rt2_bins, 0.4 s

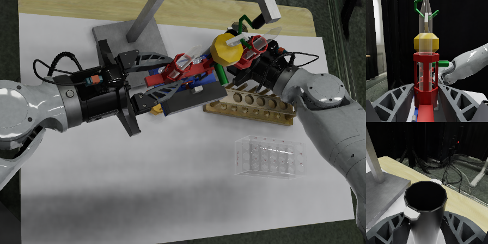R 534 -271 82, 68 57 -46, 65 -76 0, 36. L 381 -48 299, 28 -96 0, -96 -28 0, 29. Camera 149 203 924, 22 -38 -90, -10 -93 37

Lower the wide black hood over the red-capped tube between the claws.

0 128 128 144 128 128 128 255 128 128 128 128 128 128 255
